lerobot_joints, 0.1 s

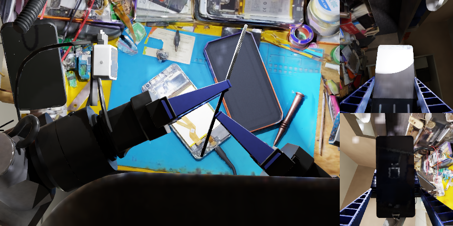R joints 10 -54 43 -114 -17 -35 -7, 269 -64 281, 67 73 9, 20 -6 -98, 93. L joints 2 21 -26 -102 125 40 121, 306 -60 287, 44 -88 14, -19 6 98, 76. Camera 131 -1 952, 21 0 -98, 2 -100 0
{"right_j1.pos": 10.2, "right_j2.pos": -54.2, "right_j3.pos": 43.1, "right_j4.pos": -113.9, "right_j5.pos": -17.1, "right_j6.pos": -34.5, "right_j7.pos": -6.6, "right_grip.pos": 90, "left_j1.pos": 2.4, "left_j2.pos": 20.6, "left_j3.pos": -26.2, "left_j4.pos": -101.8, "left_j5.pos": 124.9, "left_j6.pos": 40.2, "left_j7.pos": 121.3, "left_grip.pos": 74}

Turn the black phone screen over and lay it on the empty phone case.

{"right_j1.pos": 13.8, "right_j2.pos": -57.6, "right_j3.pos": 42.7, "right_j4.pos": -113.1, "right_j5.pos": -17.0, "right_j6.pos": -40.1, "right_j7.pos": -6.7, "right_grip.pos": 91, "left_j1.pos": -0.7, "left_j2.pos": 21.0, "left_j3.pos": -26.8, "left_j4.pos": -99.7, "left_j5.pos": 122.8, "left_j6.pos": 39.6, "left_j7.pos": 121.8, "left_grip.pos": 60}
